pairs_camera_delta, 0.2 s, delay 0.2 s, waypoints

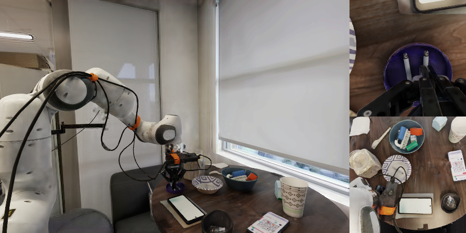R -5 340 825, 1 100 6, -94 3 -33, 6. Camera 411, -2 -100 -7

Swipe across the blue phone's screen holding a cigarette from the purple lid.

position x=+23 y=-53 z=-59 rotation rx=-0.7 ry=+20.1 rz=-1.3 grip=-5
